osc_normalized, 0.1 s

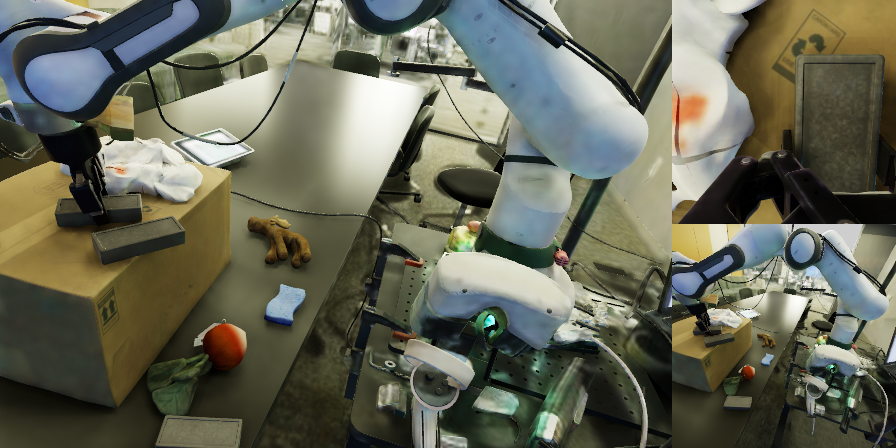R 698 170 274, -9 -16 -98, -63 77 -7, 55. Camera 190 656 678, 16 -84 -52, -95 -27 15

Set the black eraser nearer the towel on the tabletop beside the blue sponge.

[0.000, 0.000, 0.000, 0.000, 0.000, 0.000, 0.67]
